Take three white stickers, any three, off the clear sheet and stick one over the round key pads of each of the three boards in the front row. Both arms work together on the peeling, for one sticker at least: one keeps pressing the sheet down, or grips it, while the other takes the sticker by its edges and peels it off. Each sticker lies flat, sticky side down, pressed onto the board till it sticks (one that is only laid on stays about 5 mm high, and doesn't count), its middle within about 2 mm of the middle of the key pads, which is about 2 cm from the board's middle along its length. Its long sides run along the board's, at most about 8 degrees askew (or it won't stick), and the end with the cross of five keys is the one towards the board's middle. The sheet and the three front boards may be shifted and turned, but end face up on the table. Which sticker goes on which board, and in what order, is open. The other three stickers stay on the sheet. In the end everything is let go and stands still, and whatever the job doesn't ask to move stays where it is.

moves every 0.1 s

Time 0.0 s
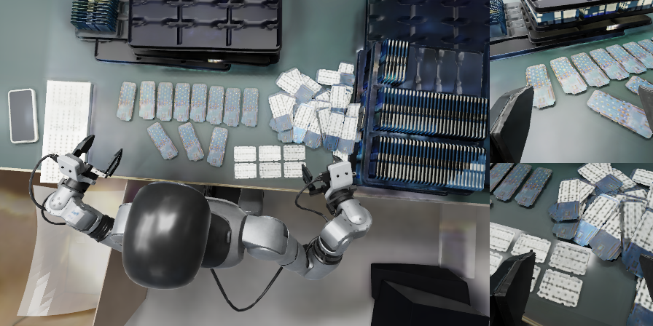C587 R547666259475561575596504528080e542658194 L409667273543526586590498456080e418675206

R502505500498499499460 L504501500499503500500
R503510500497498498460 L507502501498506501500
R505516501494497497460 L517504502496513503500
R507519502493497496460 L524505503495519504500e482486495
R508521501493496495464 L534508504494526506500e476481497
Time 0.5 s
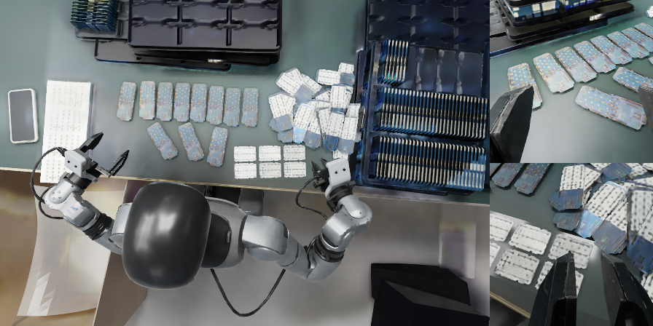C587 R548671259472565571595506532020e542658193 L414669273552532579584499445080e416673206

R508522501493496495480 L541509504493532505500
R508521501493496495500 L545509504494534506500
R508521502493496495500 L545510502493534507500
R508522501494497495500 L544512501494534508500e473480525
R508522501494497495500 L542512500495534509500e474477530
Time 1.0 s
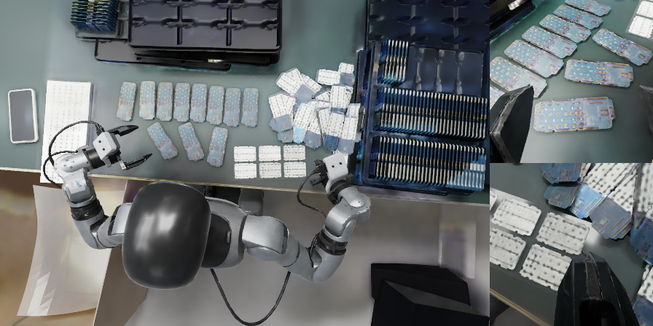C587 R550681260472573562593505536000e544656194 L432673274578547541547499412080e404666212

R508521501494496495500 L543512498496534509500
R508521501494496495500 L543510498497533508500
R507520501495496495500 L542512495498533510500
R506520502495497495500 L540514494498533511500e494481548
R506518502497497495500 L538515492500533511500e500482550
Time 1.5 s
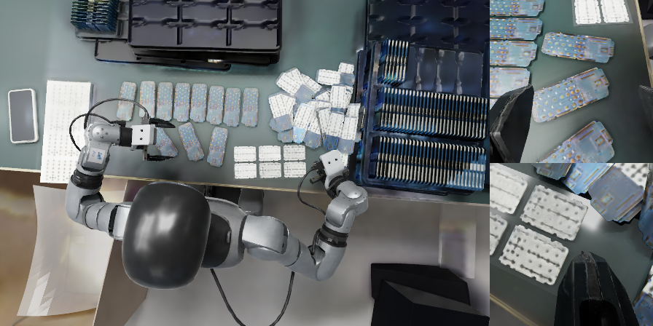C587 R553692259473581552591504540000e545656195 L452678273579562494491501400080e399658234

R505516502498498496500 L537516489499533511500
R504509501499499497500 L539515486500533510500
R502503502 L537517487502533512500
R501499502 L536518485503533512500
R502498502 L535517486505532512500e535496544
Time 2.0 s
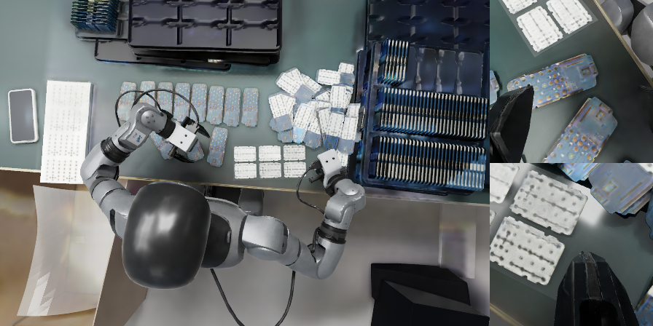C587 R553695259474582550591504541000e545656196 L470683267557572460443500418080e409658255

R502498502 L534516486507532511500e538492540
R502497502 L534515485508533510500
R501497502 L535515484509533508500
R501498501 L535514486511533507500
R501498501 L535514488513532505500e553487520
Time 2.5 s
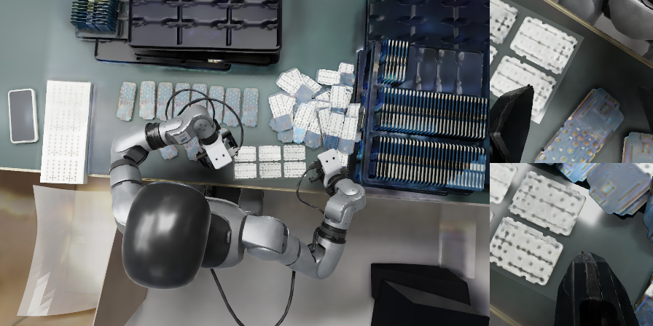C587 R554695259474582550591503541000e545656196 L484689259527581448412499453080e427656268

L535513488513532504500e555483515
L532513488511529503500
L529512490510525501500
L521509497508517500500
L515506500507512499500e523486501
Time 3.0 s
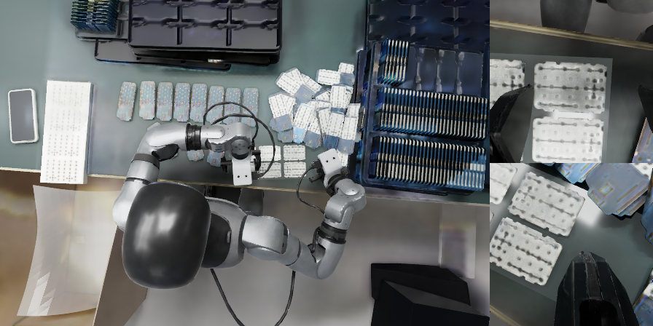C587 R554695259475582551591502541000e545656196 L497696252501589455400498495080e449653271

L509502503504506499500e512486503
L506498503502502499500
L505496500
L506494502
L506493502
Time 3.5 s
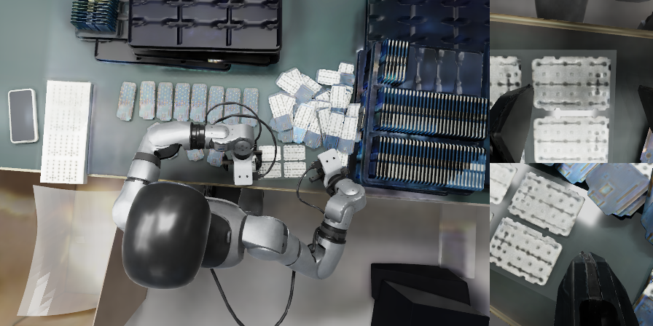C587 R554695259475582551591502541000e545656196 L498698253499590457400497498080e451651271

L505493502
L504494501
L503496501
L502498501
hold
